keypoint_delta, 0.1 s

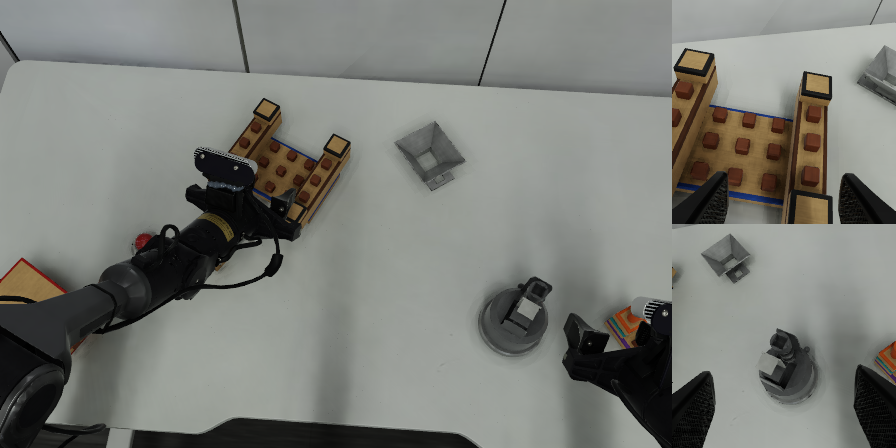R 284 678 176, -7 69 72, 98 19 -8, 73. L -92 822 411, 41 56 72, 90 -12 -42, 57. Camera 943, 0 92 40, 100 0 0

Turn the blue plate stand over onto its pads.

R500500500495499501504501500 L523513504508494500504483513
